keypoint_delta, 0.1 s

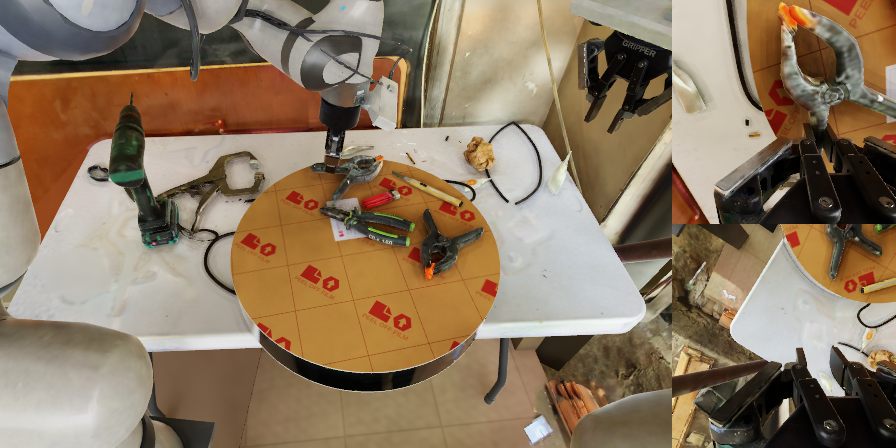R 368 351 504, 0 100 -1, -61 0 79, 31. L -15 588 687, -14 99 2, -10 0 -100, 15. Camera 694, -1 75 66, 100 1 0

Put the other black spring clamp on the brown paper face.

R500500500497500504502500496 L499502500502500515499500485
